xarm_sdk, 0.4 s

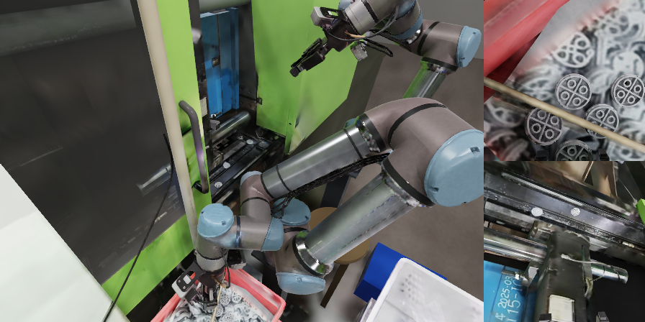R 146 103 519, 65 28 -71, -40 92 0, 38. L 80 602 30, 1 23 -97, -79 60 13, 39. Camera -177 767 780, 47 -60 -64, -79 -62 0
right.set_servo_cartesian([145.7, 103.0, 518.7, -179.7, 44.9, -156.1])
right.set_gripper_position(365)
left.set_servo_cartesian([80.5, 601.8, 29.9, 172.4, 10.9, -129.0])
left.set_gripper_position(382)

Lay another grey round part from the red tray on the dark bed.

right.set_servo_cartesian([145.7, 103.2, 518.5, -179.6, 44.9, -156.0])
right.set_gripper_position(367)
left.set_servo_cartesian([80.3, 601.7, 29.2, 172.4, 10.9, -129.0])
left.set_gripper_position(344)
